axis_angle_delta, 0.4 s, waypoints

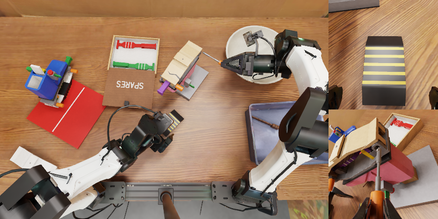R 415 -189 193, 22 90 -38, 58 -43 -69, 14. L 223 20 59, 50 -51 -70, -71 -71 1, 80. Camera 55 23 816, 30 -1 -95, 0 -100 1

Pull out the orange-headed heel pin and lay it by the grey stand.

right position: -2.3 0.6 -1.6; rotation: -0.54 0.41 -0.74 10.0; gripper: 0.0
left position: 1.0 0.7 1.9; rotation: -0.49 -0.60 0.63 2.8; gripper: 8.0
